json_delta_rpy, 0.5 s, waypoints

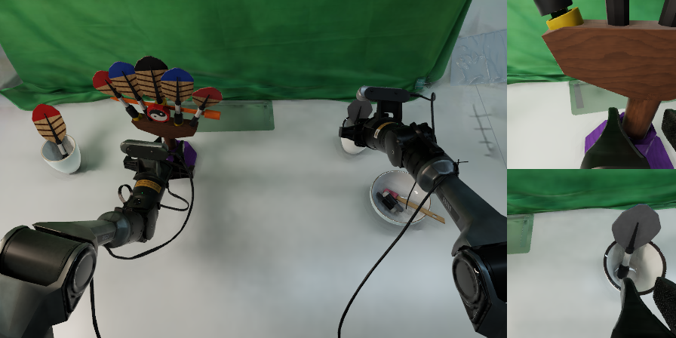R 526 -235 120, 66 4 -75, -2 -100 -7, 23. L 518 177 76, 95 -16 -27, -17 -99 0, 43. Camera 12 15 824, 51 -2 -86, -1 -100 2

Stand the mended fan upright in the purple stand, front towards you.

{"right": {"rotation": {"roll": 0.0, "pitch": 0.1, "yaw": 0.0}, "grip": 0.24}, "left": {"position": {"x": -26.9, "y": 6.7, "z": 13.1}, "rotation": {"roll": -0.2, "pitch": -1.1, "yaw": 0.2}, "grip": 0.44}}
